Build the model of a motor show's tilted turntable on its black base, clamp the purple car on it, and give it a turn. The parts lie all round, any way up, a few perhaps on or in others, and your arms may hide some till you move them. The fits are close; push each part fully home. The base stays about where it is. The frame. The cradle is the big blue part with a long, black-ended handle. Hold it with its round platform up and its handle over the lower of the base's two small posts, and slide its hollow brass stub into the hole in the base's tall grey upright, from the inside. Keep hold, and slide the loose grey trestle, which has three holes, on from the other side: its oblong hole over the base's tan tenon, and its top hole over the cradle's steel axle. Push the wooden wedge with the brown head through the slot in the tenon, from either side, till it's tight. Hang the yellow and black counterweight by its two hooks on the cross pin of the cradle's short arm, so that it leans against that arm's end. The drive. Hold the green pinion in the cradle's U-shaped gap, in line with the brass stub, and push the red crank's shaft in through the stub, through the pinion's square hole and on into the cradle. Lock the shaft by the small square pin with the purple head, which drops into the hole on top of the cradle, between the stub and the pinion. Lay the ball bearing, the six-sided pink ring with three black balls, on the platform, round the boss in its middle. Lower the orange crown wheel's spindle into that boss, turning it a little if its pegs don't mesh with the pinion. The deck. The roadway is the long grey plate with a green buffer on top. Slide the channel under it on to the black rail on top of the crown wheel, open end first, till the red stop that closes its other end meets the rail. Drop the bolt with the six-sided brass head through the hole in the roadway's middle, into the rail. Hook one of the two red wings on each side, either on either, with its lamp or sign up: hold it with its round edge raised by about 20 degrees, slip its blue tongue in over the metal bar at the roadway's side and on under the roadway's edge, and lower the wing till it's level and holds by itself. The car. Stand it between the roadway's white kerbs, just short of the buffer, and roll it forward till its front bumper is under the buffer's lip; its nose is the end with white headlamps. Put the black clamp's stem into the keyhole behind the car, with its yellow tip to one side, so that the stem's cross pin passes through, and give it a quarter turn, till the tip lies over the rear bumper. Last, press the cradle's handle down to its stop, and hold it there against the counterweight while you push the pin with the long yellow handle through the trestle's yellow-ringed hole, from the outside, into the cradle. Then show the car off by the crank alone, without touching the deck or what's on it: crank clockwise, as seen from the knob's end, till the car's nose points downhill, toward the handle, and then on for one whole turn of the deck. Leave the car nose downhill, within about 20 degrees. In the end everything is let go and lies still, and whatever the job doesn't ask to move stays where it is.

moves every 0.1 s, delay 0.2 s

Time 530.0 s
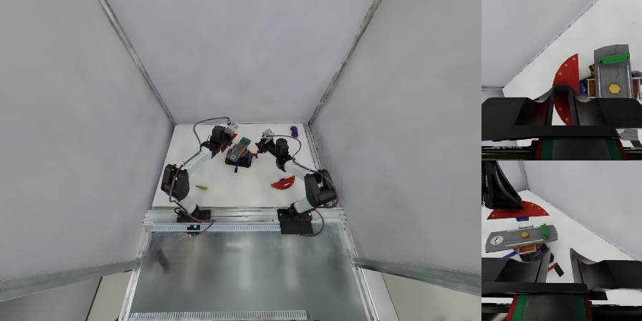C561 R523692392438515577576488564042 L474695402529551581579535450026

L502495502
L500497501
hold
L499502499
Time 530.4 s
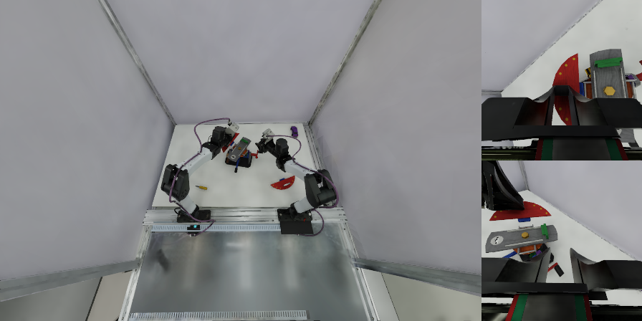C561 R523692392438515577576488564042 L476694402532547582579535449026

L499503499
L499503499
L499502499
L499502499
L499502499
L499502500
L499502499
L499502499
L500503499
L501505498500500501490
L502507497
L503508496
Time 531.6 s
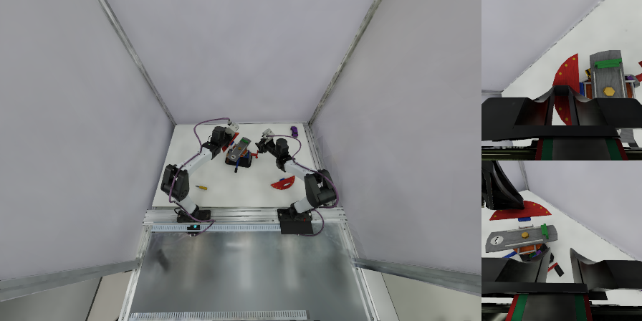C561 R523692392438515577576488564042 L476694402532547582579535449026

L504505498
L505502500
L503498502503500499490
L502496503503499499490
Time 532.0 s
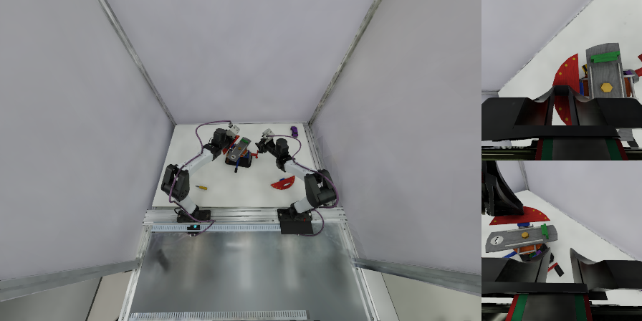C561 R523692392438515577576488564042 L477698400533550580578534447026

L500496503
L500496503
L500496503
L500496503
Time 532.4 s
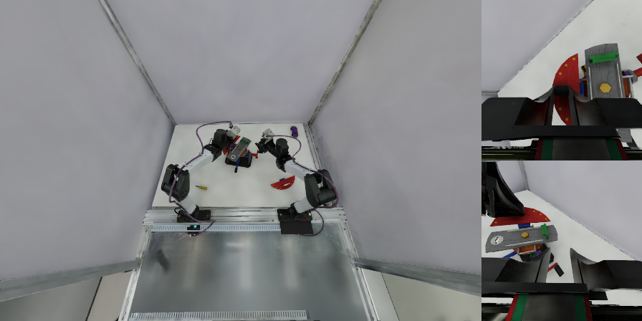C561 R523692392438515577576488564042 L478698400533549581578534447026

L500497503
L500498502
L500499502
hold
hold
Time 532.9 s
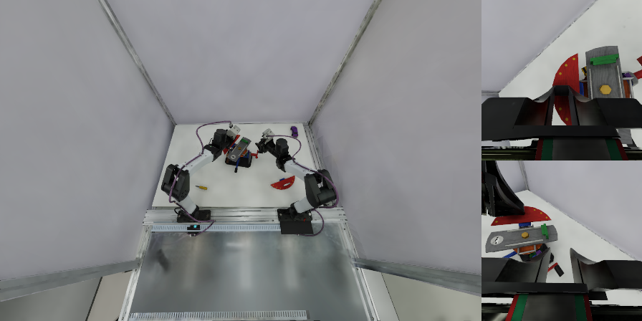C561 R523692392438515577576488564042 L478697401533547582578535448026

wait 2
L501502499
L503504498
L504506498
L505508497
L505508497
L505509497
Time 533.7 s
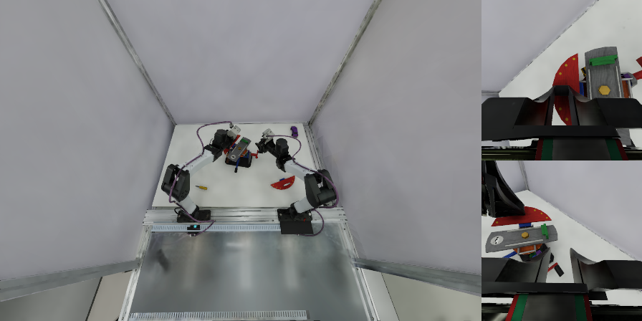C561 R523692392438515577576488564042 L479697400533547582578535449026

L505508497
L506508497
L506508497
L508509496
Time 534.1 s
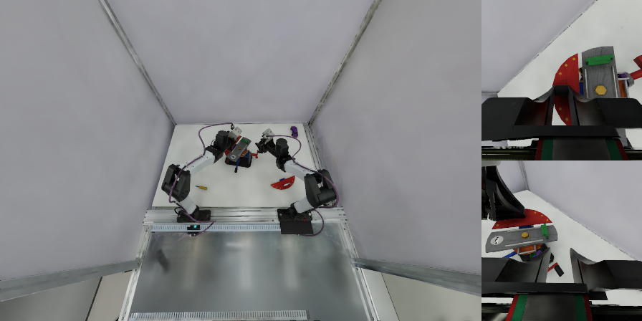C561 R523692392438515577576488564042 L480698399533546582578536449026

L507509496
L506509497
L506509497498502500490
L506509497497503499490
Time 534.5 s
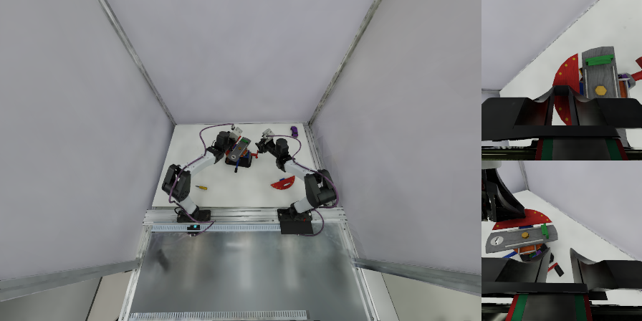C561 R523692392438515577576488564042 L480698399530545584579537451026

L506509497497503499490
L507509497497503500490
L506509497497503500490
L506509497498503500490
L506508497498502500490
L506508497498502500490
L506508497497502500490
L505508497497502500490
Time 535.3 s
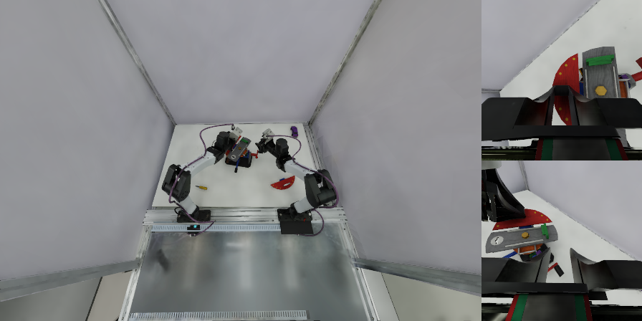C561 R523692392438515577576488564042 L480698399530545584579537451026

L505508497498502500490
L505507497498502500490
L504507497498502500490
L504507497497502500490
L504507497498502500490
L504507497498502500490
L504507497498502500490
L504507497498502500490
L504507497498502500490
L504507497497502500490
L501506500497502500490
L499506502497502500490
L498506504497502500490
L499506503497502500490
L499505501497502500490
L494500501
L494500500
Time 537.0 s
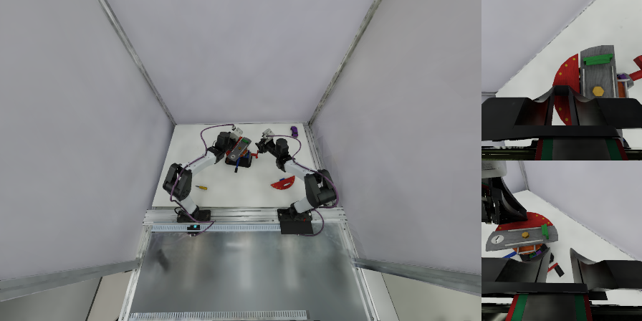C561 R523692392438515577576488564042 L482700399533546582578535449026

L494499499
L495499498
L496499498
L497498498
L497499499
L498499499
L498499499
L498499498
L498499498
L498499498
L498499498
L498499498
L498499498
L498499498
L498499498
L498499498
L498499498
L498499498
L498499498
L498499498
L498499498
L499500500499501500490
L500500501499503499490
L501501501499503499490
L501502500499503499490
L501502499499503499490
L501502498499503499490
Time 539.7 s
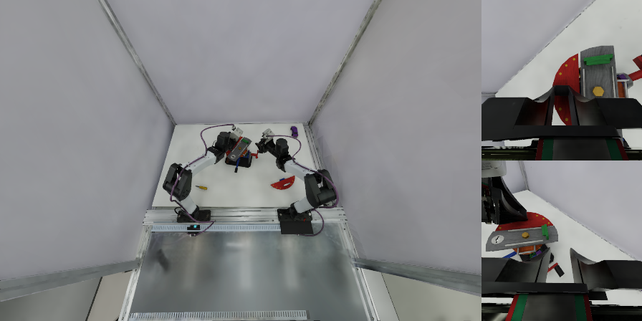C561 R523692392438515577576488564042 L482700399534546582578535448025

L501502497499503499490
L502502497499503499490
L502501497499503499490
L503501497499503499490
L503501498499503499490
L503501498499503499490
L503501498499503499490
L503502498499503499490
L503502498499503499490
L503502498499503499490
L503502498499503499490
L503502498499503499490
L503502498499503499490
L502502498499503499490
L503502498499503499490
L503502498499503499490
L503502498499503499490
L503502498499503499490
L503502498
L503502498499503499490
L502502498
L498500501500501500490
L495498503500500500490
L495497503
L493497504
L491496505
L490495506
L488494507
L486493509
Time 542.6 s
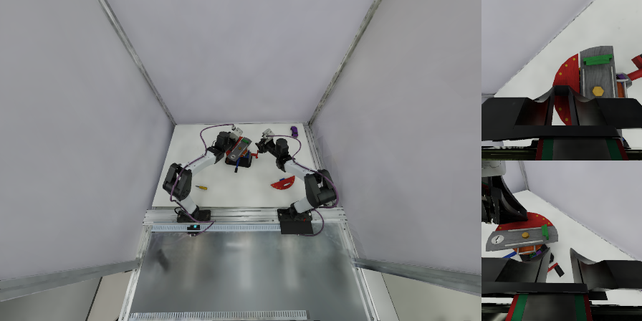C561 R523692392438515577576488564042 L482700399535546581578534447025

L484492510501497502490
L481492511501496502490
L479491512502496503490
L479491512502495503490
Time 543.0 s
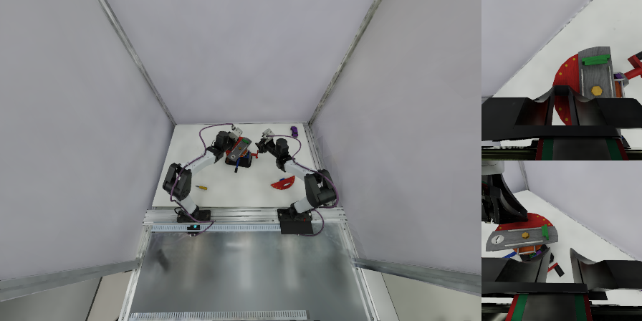C561 R523692392438515577576488564042 L483700399538547580577532444025

L480491512503495504490
L480491511503494504490
L480491511503494504490
L479491512503494504490
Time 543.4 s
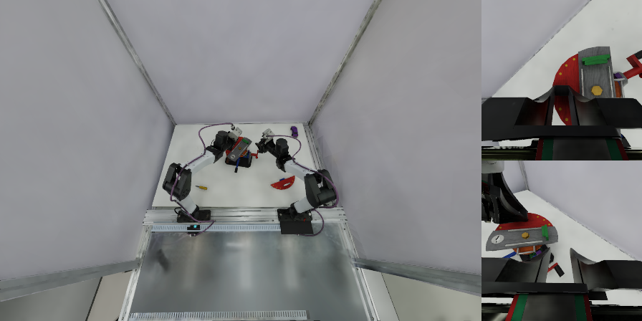C561 R523692392438515577576488564042 L483700399540547579576531443025

L479491512503494504490
L482491510503494504490
L484491510503495503490
L488491508504496503490
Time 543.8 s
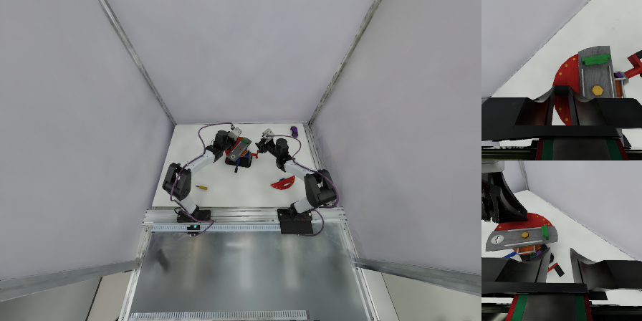C561 R523692392438515577576488564042 L482700400539548579576531443025

L489491508504496503490
L490491508504496502490
L490491507504496502490
L490492507504496502490
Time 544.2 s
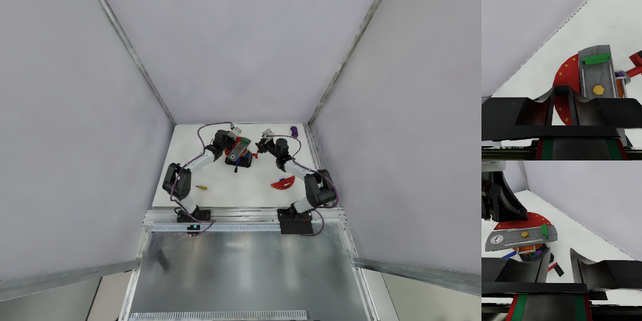C561 R523692392438515577576488564042 L481700400539549578576531443025

L491492507504496502490
L491493507504496502490
L491493507504496501490
L492493506504497501490
L499495502
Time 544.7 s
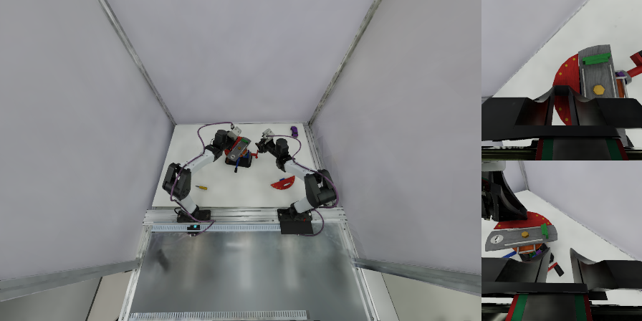C561 R523692392438515577576488564042 L480700401537548579576533444025

L512500494499503497490
L524501489498507494490
L527501489498509494490
L522501491498507494490
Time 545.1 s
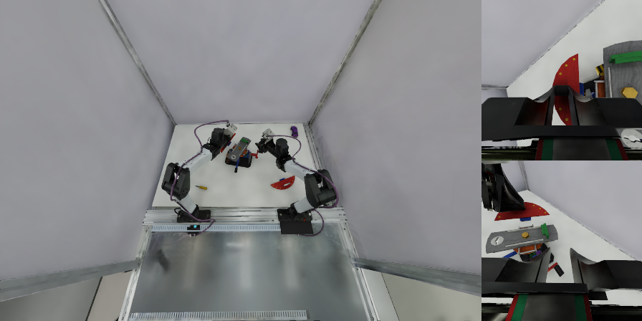C561 R523692392438515577576488564042 L471698405526547585579540454025

L514501494498505495490
L507501496498503496490
L504501498499502497490
L502500498
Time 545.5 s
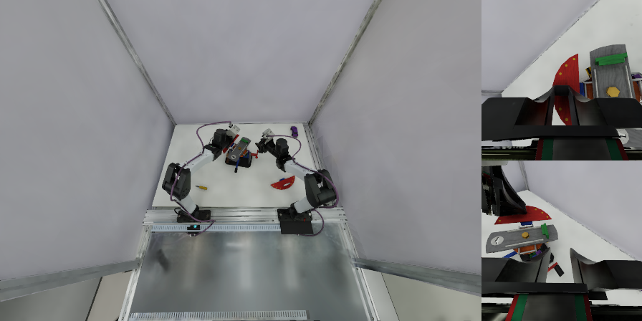C561 R523692392438515577576488564042 L477698403532547583578537449025

hold
hold
L498501499
L497501499
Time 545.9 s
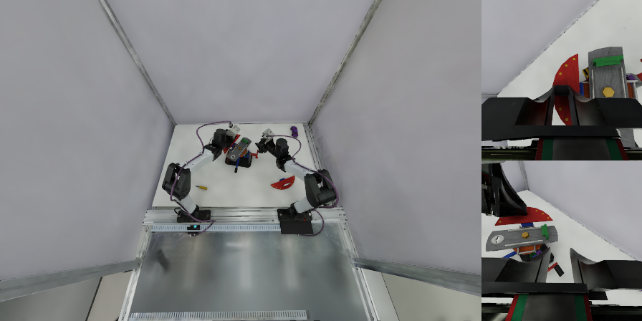C561 R523692392438515577576488564042 L478698402534546582578535448025

L497501499
L497501499
L498500500
hold
hold
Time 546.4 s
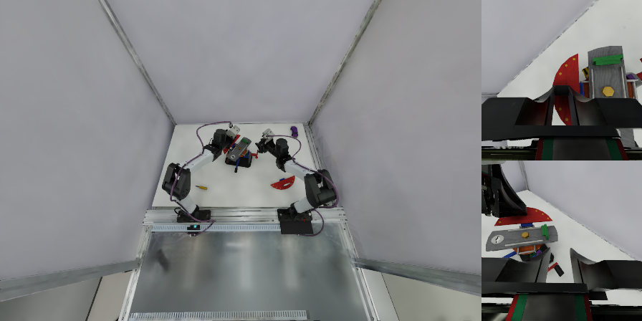C561 R523692392438515577576488564042 L478699402534546582578534448025

L500497500501501501490
L502495499501503501490
L502495499501503501490
L501496499
L501498499
hold
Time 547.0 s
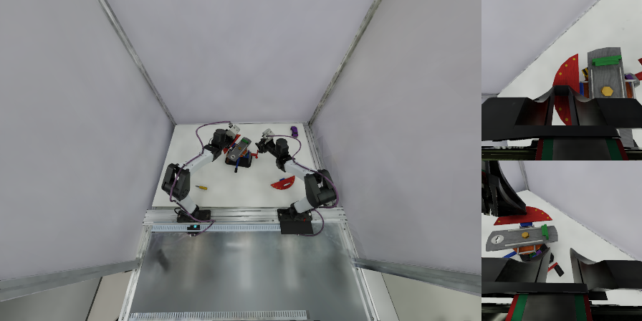C561 R523692392438515577576488564042 L478697402535546582578534447025

hold
hold
L502502499
L503504498
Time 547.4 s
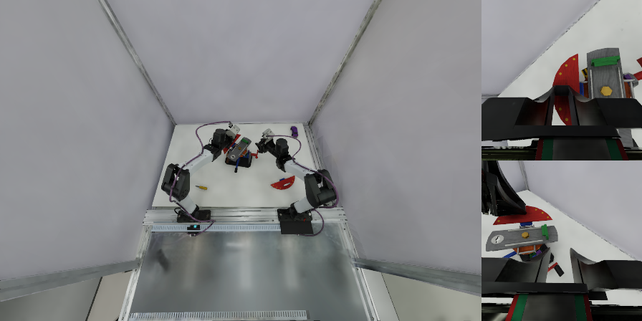C561 R523692392438515577576488564042 L478697402536545582577535447025

L504505498
L504507497
L506509496
L508509495
L509507495
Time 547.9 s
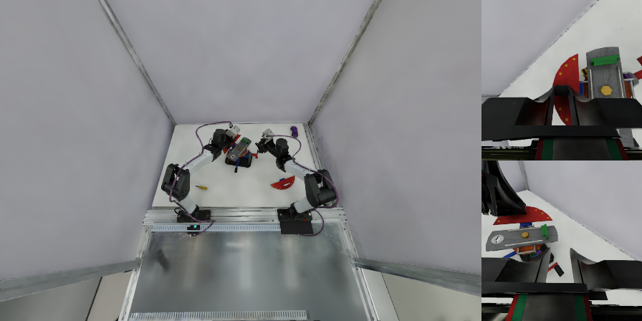C561 R523692392438515577576488564042 L478698401536546581576535446025

L509506496
L508506496
L508507496
L507507496
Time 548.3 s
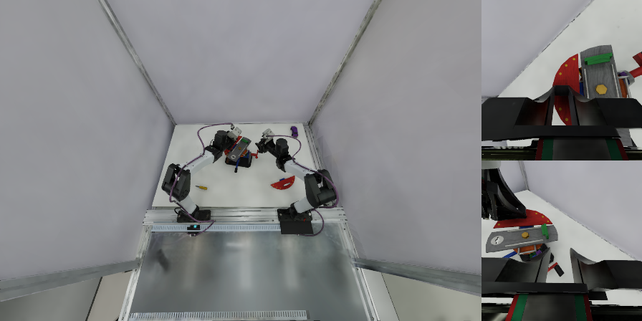C561 R523692392438515577576488564042 L480699400537546581576536445025

L506507496
L506507496
L506507496
L506507496
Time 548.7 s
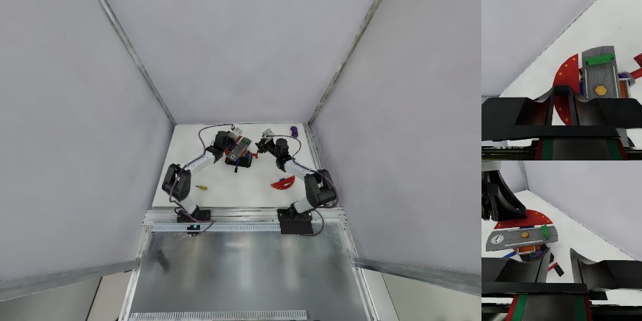C561 R523692392438515577576488564042 L481699400536545582576537446025

L506507496
L505506497
L505505498
L500504501
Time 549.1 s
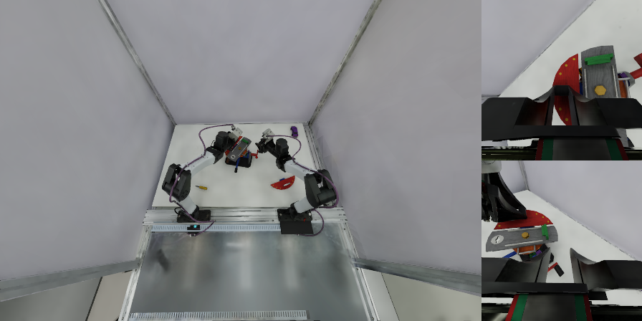C561 R523692392438515577576488564042 L482699399536545582576537446025

L499504501
L499503501
L499504501
L499503501
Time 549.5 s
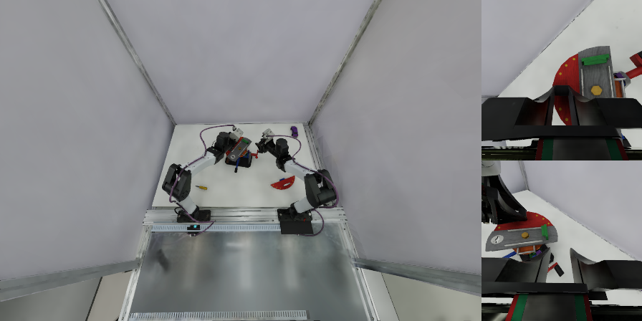C561 R523692392438515577576488564042 L482699399536545582576537446025

L499503501
L499503501
L499503501
L500503501
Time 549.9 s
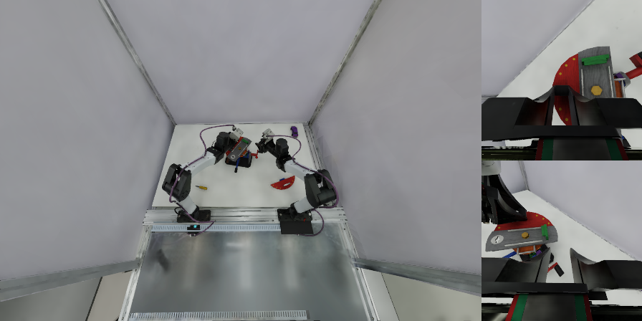C561 R523692392438515577576488564042 L482699399536545582576536446025

L500502501
L500502501
hold
hold
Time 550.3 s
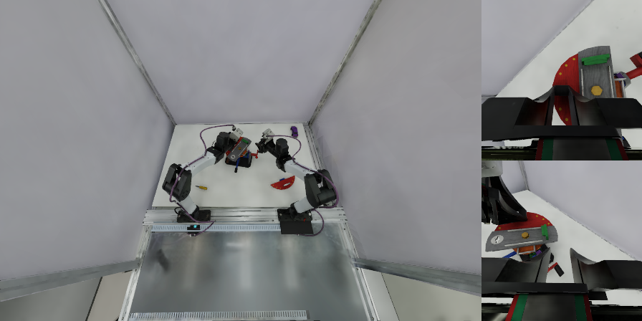C561 R523692392438515577576488564042 L482700399536546581577536446025

L500501500499500500490
L499500500499500499490
L499501501497501497490
L499502501496501495490
L499503500494501493490
L499504500493501492490
L499503500493501492490
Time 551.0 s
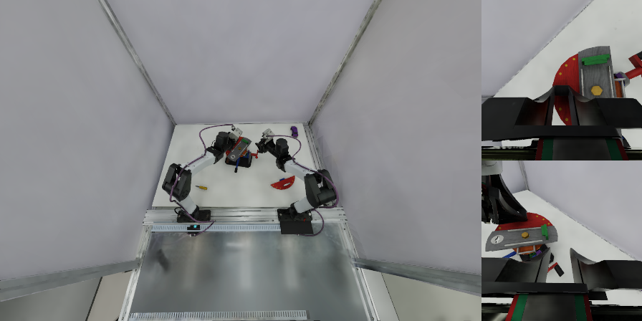C561 R523692392438515577576488564042 L482700399538546580577533445025

L499503500492500492490
L499503500492500492490
L499503501492500492490
L499503501491501492490
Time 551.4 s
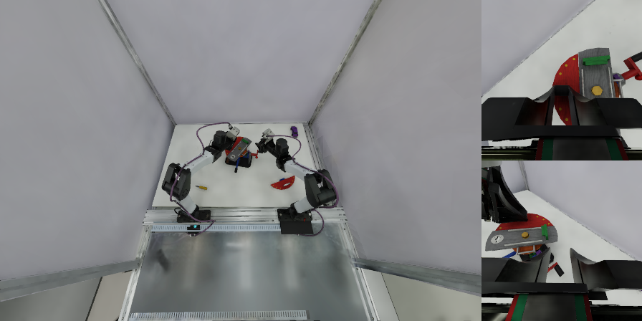C561 R523692392438515577576488564042 L482701400542546578579523443025

L499503501491501491490
L498502501491501492490
L498502500492500491490
L499501500492500493490
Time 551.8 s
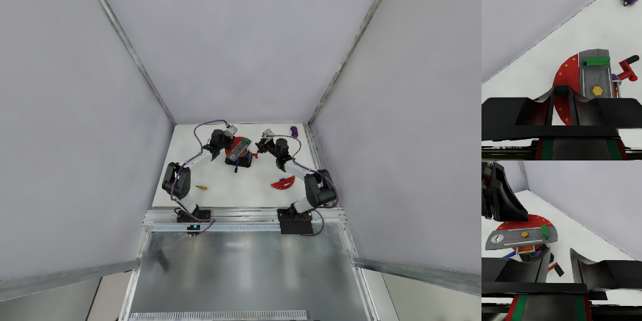C561 R523692392438515577576488564042 L481702400547547575580513442025

L499501500493500494490
L499501500495500496490
L500500499496500498490
hold
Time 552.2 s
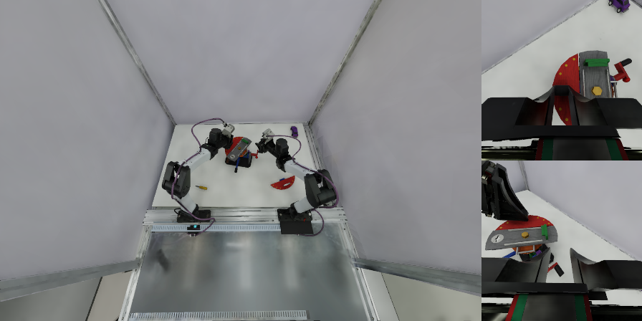C561 R523692392438515577576488564042 L480703401550548572581503441025

hold
hold
hold
hold
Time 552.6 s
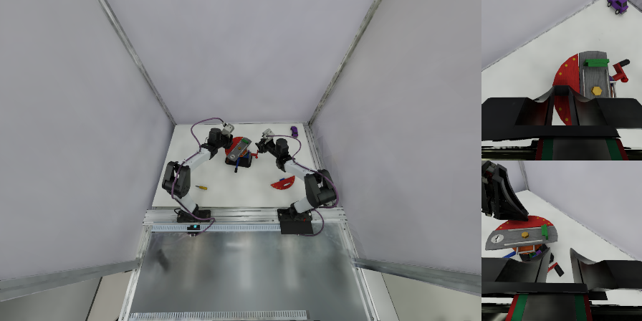C561 R523692392438515577576488564042 L480703401551548571581501441025

hold
hold
hold
hold
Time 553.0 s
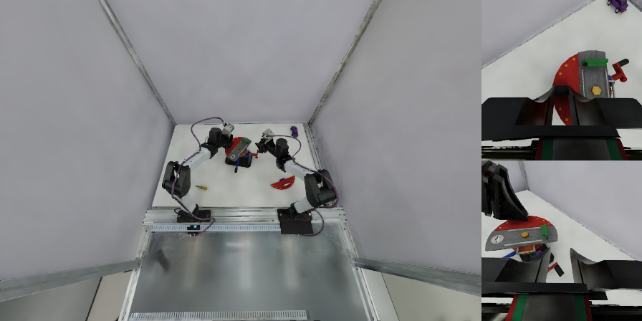C561 R523692392438515577576488564042 L480703400551549571581500441025

R502501500497497499500 L499499500501500500531
R503503501493494497500 L499499500501500500531
R507507502488489496500 L497497496501500500529
R511508503484485496500 L495493493503500500500
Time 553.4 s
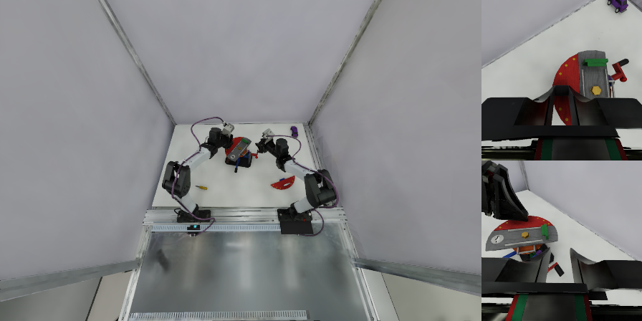C561 R523693392437516576576489564042 L480703400551550570581500441039

R514515502480481497500 L490489487503500500500
R514525497477479499500 L486485481503500500500
R512529493475477502500 L482478474503500500500
R510529489474477505500 L480472472504500500500
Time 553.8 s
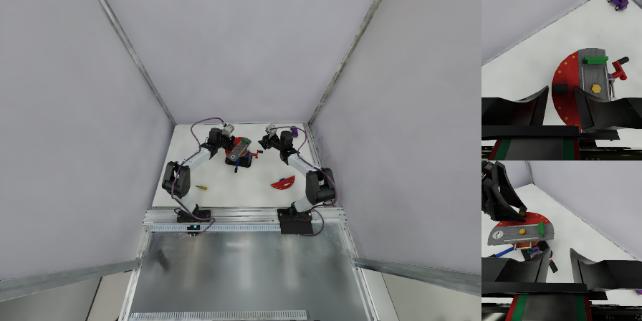C561 R528692396431525568569495572042 L480704399551551570581500441055

R506522487477478508500 L487471468504501500500
R503515486479480510500 L494475465503503501500
R498509484485484509500 L508485461502505502500
R496503485490489506500 L518495459501507503500
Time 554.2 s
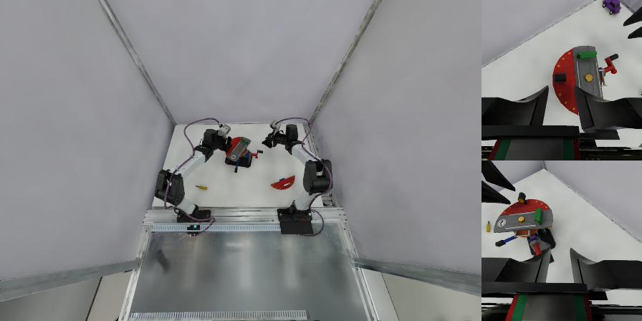C561 R534699398421535550557513581042 L476695392551548571581500441055

R495501486494492504500 L522502461500507504500
R495498490496494503500 L523507463500506504495
R497497493498495502500 L522507467501504504495
R497497495498496502500 L519507471502503503500
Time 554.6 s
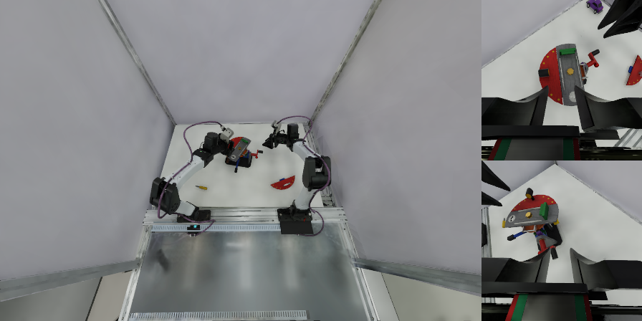C561 R534701396416535541550524583042 L483692381557548566575500434055

R498498496499497502500 L522506471503503502500
R499500497 L523507472503503502500
R500502498 L520505476504502501500
R501503499 L524503477505502500495
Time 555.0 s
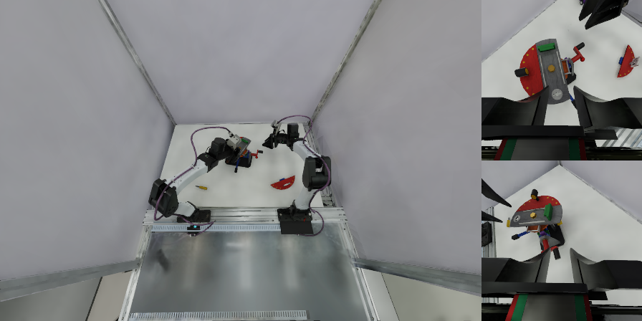C561 R533700395414534538547525585042 L491695371561551561570502428051

R501503500 L525503478505502500495
R501502501 L523502482505501499500
R501502500 L526504482505501499500
L527509483505501499500
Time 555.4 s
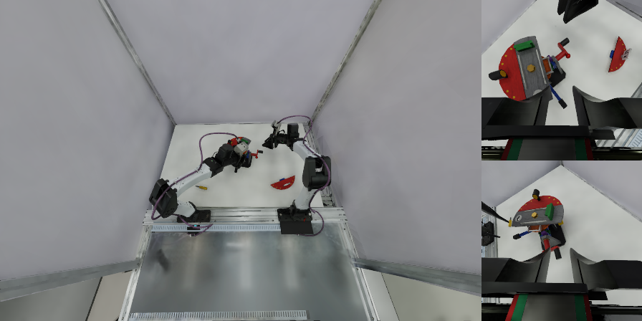C561 R533700394413534537546526585042 L500697362564553556564504423047

L529514482504501500500
L532518480504502500494
L532517481504502500494
L533515482505502499495
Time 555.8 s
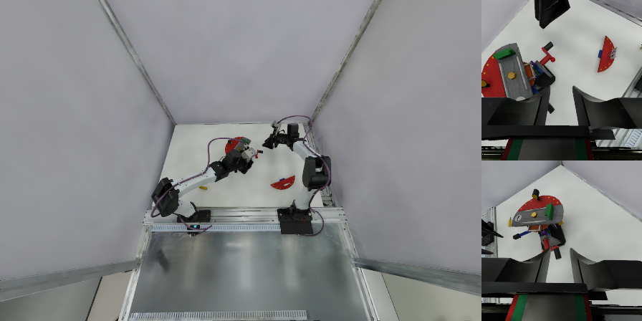C561 R533700394413534537546526585042 L510699354567552552558506419046

L523510489504500498500
L525508490505500497500
L527507491505500497500
L535509486505502497500
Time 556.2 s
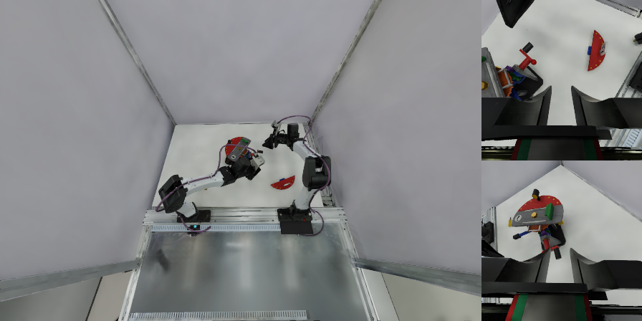C561 R533700394413534537546526585042 L520705346569554548552507415041

L529505489505501497500
L531500492505501495500
L535493495507500493500
L543493492507501492500
